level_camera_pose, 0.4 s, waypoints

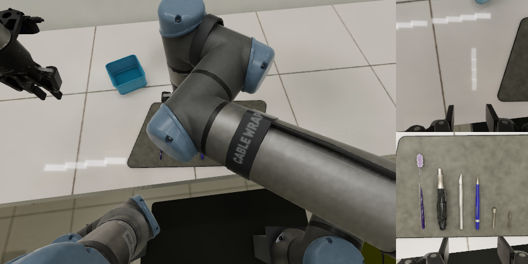R -25 513 301, 1 100 0, 100 -1 1, 60. L -397 440 319, 0 100 0, 100 0 1, 40. Camera 748, -1 90 43, 100 1 0
R494628325501600500600499501060 L401610330500600500600500501040

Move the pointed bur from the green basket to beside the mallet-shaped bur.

done
